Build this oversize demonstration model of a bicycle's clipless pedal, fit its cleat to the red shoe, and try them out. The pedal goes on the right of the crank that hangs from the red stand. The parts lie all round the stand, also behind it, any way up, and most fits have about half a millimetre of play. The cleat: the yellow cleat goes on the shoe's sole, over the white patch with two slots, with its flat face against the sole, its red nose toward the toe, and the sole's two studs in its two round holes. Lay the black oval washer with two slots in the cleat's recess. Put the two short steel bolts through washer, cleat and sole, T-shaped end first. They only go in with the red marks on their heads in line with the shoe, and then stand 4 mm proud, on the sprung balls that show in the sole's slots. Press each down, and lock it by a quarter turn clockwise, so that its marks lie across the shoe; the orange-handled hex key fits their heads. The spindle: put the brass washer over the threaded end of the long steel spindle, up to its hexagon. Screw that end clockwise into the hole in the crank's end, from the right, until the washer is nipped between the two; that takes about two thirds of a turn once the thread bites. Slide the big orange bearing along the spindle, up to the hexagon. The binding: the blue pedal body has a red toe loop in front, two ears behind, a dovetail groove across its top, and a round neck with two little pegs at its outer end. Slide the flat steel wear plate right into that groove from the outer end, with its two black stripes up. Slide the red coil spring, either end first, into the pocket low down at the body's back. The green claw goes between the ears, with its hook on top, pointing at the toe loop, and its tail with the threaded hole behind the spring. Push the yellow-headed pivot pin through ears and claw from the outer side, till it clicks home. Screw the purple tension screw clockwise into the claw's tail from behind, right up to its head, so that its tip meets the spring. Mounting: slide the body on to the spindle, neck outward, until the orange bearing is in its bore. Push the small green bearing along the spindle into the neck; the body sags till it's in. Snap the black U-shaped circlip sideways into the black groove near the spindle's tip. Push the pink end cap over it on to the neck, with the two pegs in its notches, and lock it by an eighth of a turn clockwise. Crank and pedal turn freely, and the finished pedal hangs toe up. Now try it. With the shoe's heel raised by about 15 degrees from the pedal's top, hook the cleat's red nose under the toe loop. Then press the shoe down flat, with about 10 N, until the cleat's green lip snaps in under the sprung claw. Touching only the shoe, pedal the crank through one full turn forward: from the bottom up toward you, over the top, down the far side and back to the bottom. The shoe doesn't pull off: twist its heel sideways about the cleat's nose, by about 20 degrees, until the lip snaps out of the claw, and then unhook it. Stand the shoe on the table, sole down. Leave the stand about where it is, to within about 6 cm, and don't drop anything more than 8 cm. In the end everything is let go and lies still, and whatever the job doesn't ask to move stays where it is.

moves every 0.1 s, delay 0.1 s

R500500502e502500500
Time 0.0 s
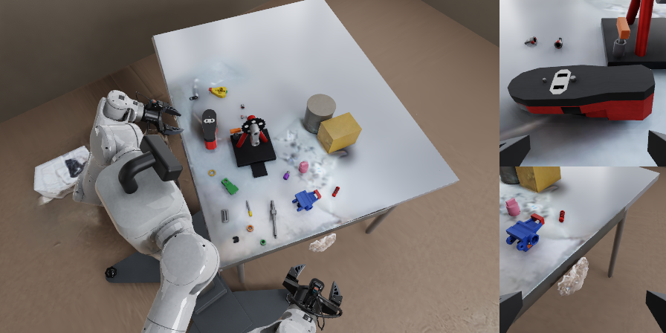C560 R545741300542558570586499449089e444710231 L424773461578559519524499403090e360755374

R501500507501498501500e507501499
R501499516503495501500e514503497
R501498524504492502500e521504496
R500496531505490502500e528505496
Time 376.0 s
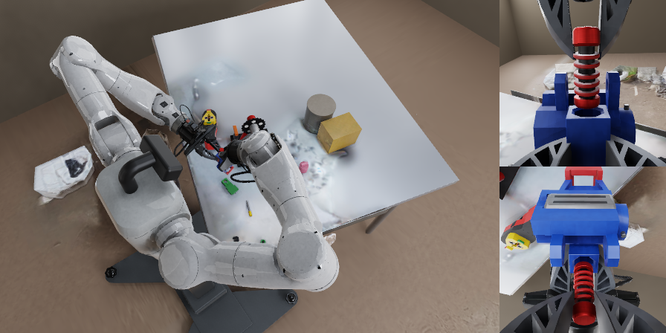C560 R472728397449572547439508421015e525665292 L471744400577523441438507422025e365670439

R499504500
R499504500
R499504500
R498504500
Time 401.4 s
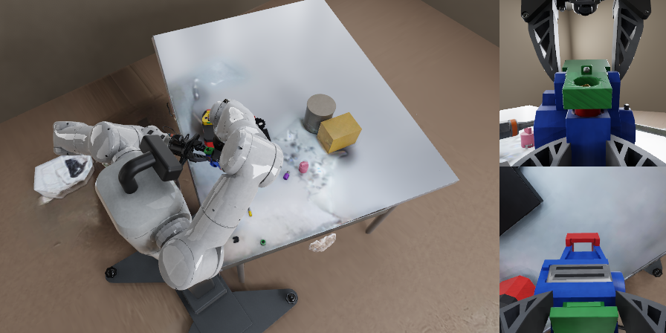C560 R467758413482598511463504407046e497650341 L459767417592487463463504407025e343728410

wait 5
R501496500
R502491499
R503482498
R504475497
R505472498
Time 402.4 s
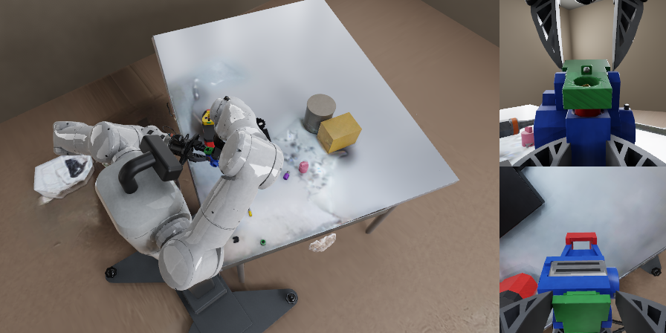C560 R468752412482598511463504407046e497648339 L459767417592488463463504407025e343728410

R505472498
R504479499
R503485500e493491493
R502493500e494494497
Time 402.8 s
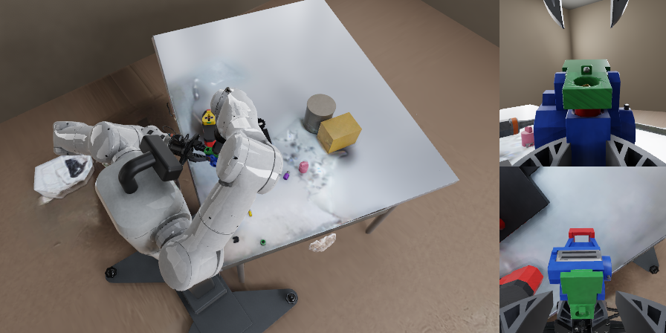C560 R469743411482598511463504407046e496644334 L459767417592488463463504407025e343728410

R502498500
hold
hold
hold
R501504496500502500487
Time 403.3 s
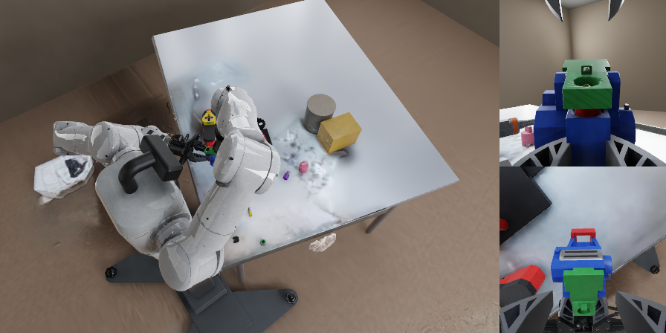C560 R470742411483598512463504407046e494642333 L459767417592488463463504407025e343728410

R504508493500505500487
R504507494499504500493
R504507493499504501500
R505509492500505501500
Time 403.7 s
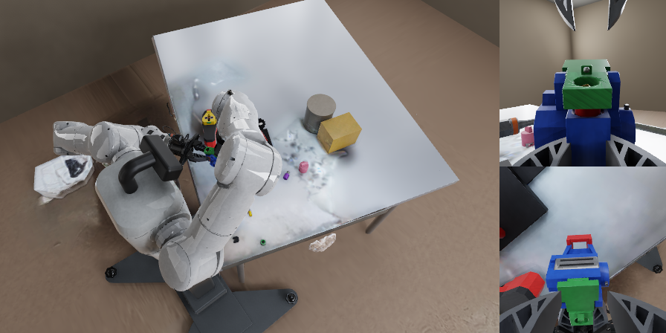C560 R471744409483598512458504409034e495642332 L459767417592488463463504407025e343728410

R506512490500505501500
R505511490499506500500
R505511490499506500500
R504508492500504501500
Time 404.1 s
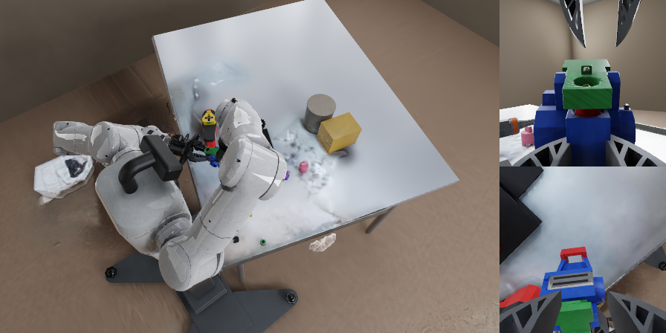C560 R473748406484598514451504413034e498643330 L459767417592488463463504407025e343728410

R504509492500504501500
R505510491500505500500
R505511490499506500500
R505511490499506501500
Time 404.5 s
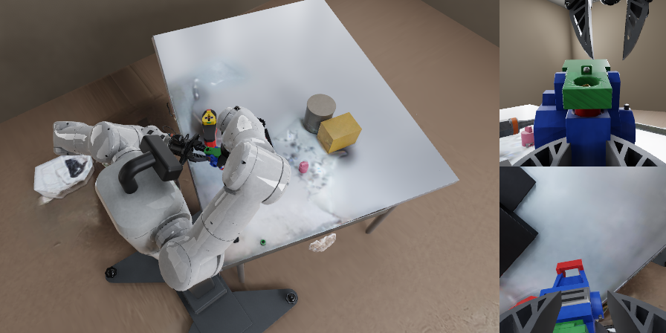C560 R475751402484598515446504416034e500643329 L459767417592488463463504407025e343728410

R505511490499506501500
R506511490499506501500e501499498
R504509493500504500500e499499499
R505509493500504499500
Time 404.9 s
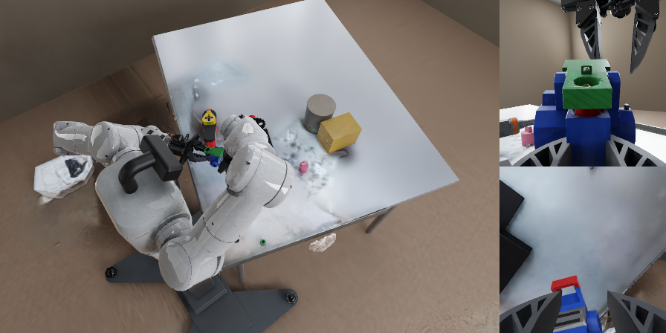C560 R477755399484598515439503421034e501643327 L459767417592488463463504407025e343728410

R504509491500505500500
R505510490499506501500
R505511489499506501500
R506512490500506500500
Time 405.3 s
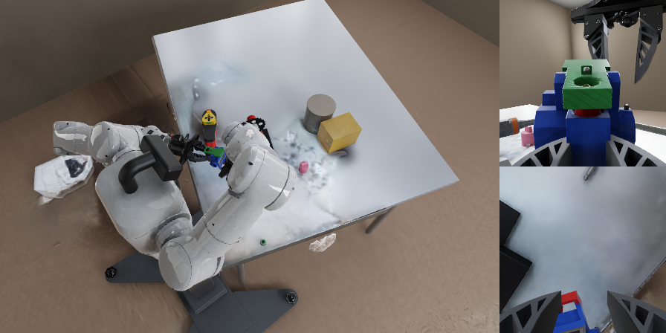C560 R479759396486598517434503425034e502643326 L459767417592488463463504407025e343728410

R505512489499505501500
R503509492499504501500
R504508493500505500500
R505509491500505500500
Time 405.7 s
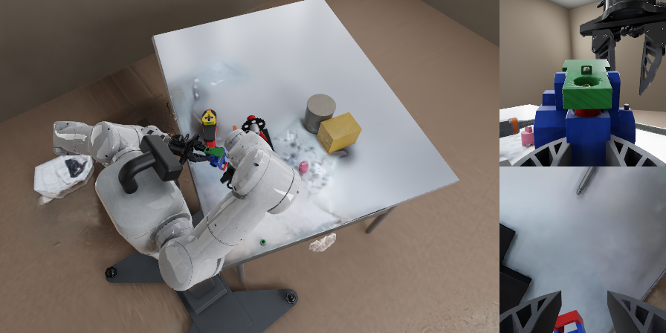C560 R482763393487598518428503430034e504645325 L459767417592488463463504407025e343728410

R505511489499505501500
R505511490499506501500
R504511490500506501500
R504511490500505501500
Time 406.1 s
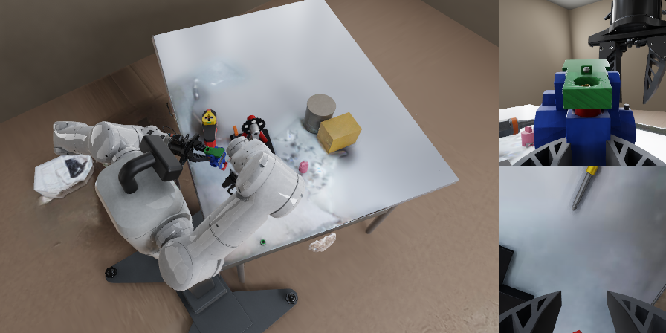C560 R484767389488598519423503436034e506646324 L459767417592488463463504407025e343728410

R503509492499504501500e501501501
R503509493499505501500e500501502
R505510492500505500500
R505511490500505500500
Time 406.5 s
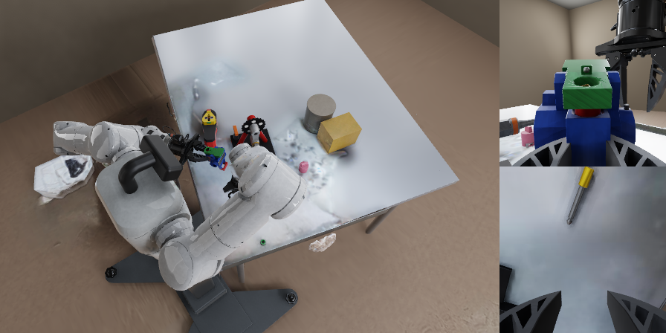C560 R486771386489597519419502442034e508647324 L459767417592488463463504407025e343728410

R505511489499506500500
R504511490499506501500
R504511491500505501500
R503508492500504501500
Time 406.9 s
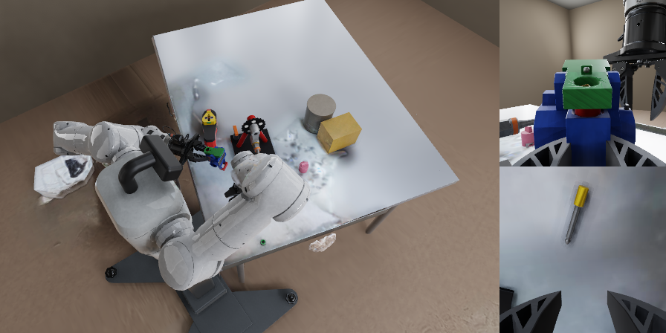C560 R488775383490598520414502449034e509648323 L459767417592488463463504407025e343728410

R503508492499504501500
R505510492500505500500
R505512490500506500500
R504511489499506501500
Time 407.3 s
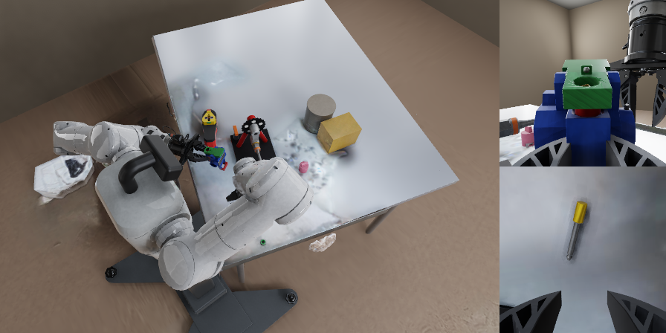C560 R490778380492598521411502454034e511650322 L459767417592488463463504407025e343728410

R504511490499506501500
R504511491500506501500
R503509492500504501500
R503508493500504501500
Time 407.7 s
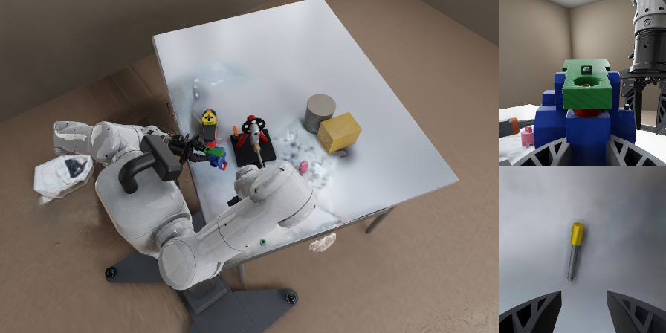C560 R492782376492598521408501462034e514652322 L459767417592488463463504407025e343728410

R503507494500504500500
R502507493499504500500
R502507494499503501500
R502507494500503501500
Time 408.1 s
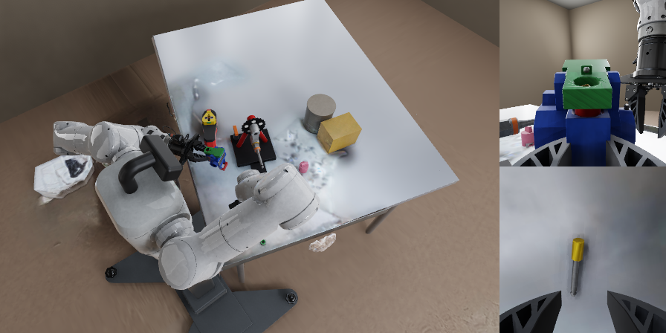C560 R494785374493598521406501466034e515654321 L459767417592488463463504407025e343728410

R503506495500503500500
R502505495500503500500
R501505496
R501505496500502501500
